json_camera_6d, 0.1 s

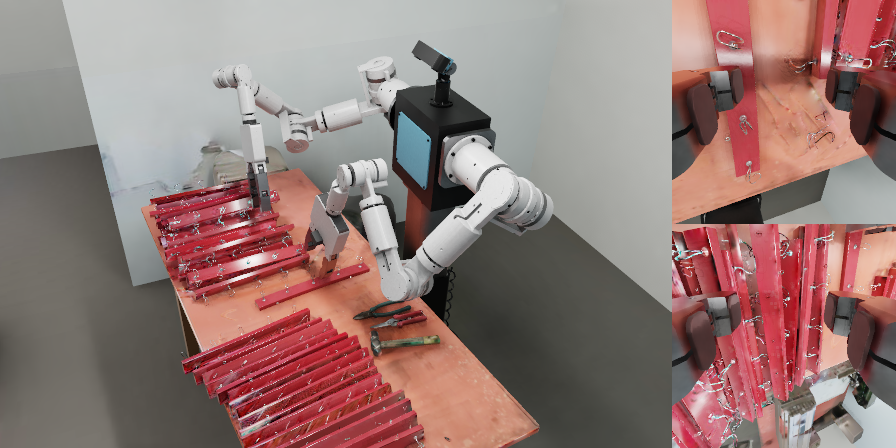R -257 -60 2075, 12 98 17, 33 12 -93, 101. L -63 123 2005, -19 57 80, -42 -78 46, 101. Camera 1298, 0 -83 -56
{"right": {"position": [-0.257, -0.060, 2.075], "rotation": [0.936, -0.165, 0.311, 0.333, 0.124, -0.935], "gripper": 0.101}, "left": {"position": [-0.063, 0.123, 2.005], "rotation": [-0.887, 0.248, -0.388, -0.420, -0.782, 0.460], "gripper": 0.101}}

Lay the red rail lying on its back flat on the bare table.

{"right": {"position": [-0.254, -0.059, 2.074], "rotation": [0.934, -0.169, 0.315, 0.337, 0.124, -0.933], "gripper": 0.101}, "left": {"position": [-0.063, 0.122, 2.005], "rotation": [-0.887, 0.250, -0.387, -0.418, -0.790, 0.448], "gripper": 0.101}}
